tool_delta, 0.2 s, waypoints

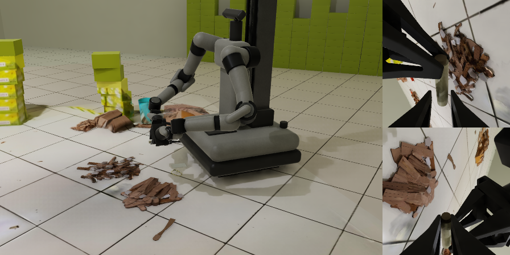R -149 686 1716, 16 46 -87, 19 -88 -43, 11. L -182 682 1687, -50 60 62, 24 79 -57, 21. Camera 876, 0 34 94, 100 0 0

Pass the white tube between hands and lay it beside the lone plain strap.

R500500500500500500491 L500500502500500500482
